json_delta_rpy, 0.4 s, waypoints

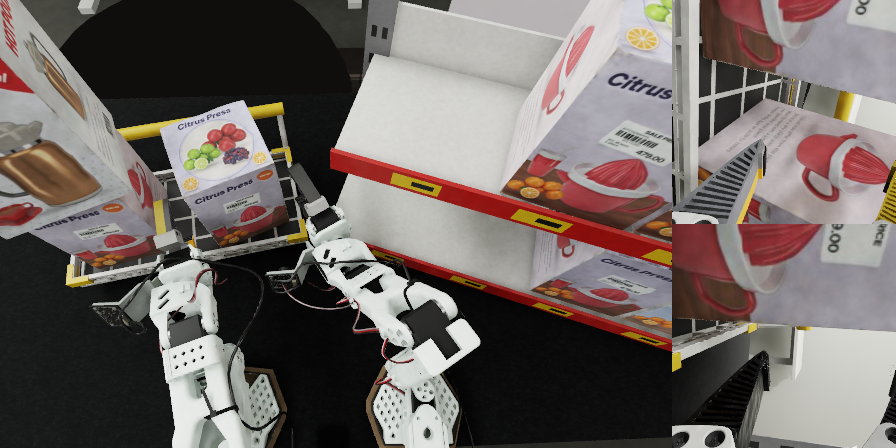R 254 34 118, 85 51 -15, 13 9 99, 58. L 194 186 118, 85 30 -43, 40 18 90, 58. Camera -3 -10 563, 42 -1 -91, -1 -100 0

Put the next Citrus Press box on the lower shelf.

{"right": {"position": {"x": 21.8, "y": 13.5, "z": 0.0}, "rotation": {"roll": -0.1, "pitch": 0.2, "yaw": -0.1}, "grip": 0.52}, "left": {"position": {"x": 22.1, "y": 6.1, "z": -3.5}, "rotation": {"roll": 4.7, "pitch": -10.0, "yaw": -0.6}}}
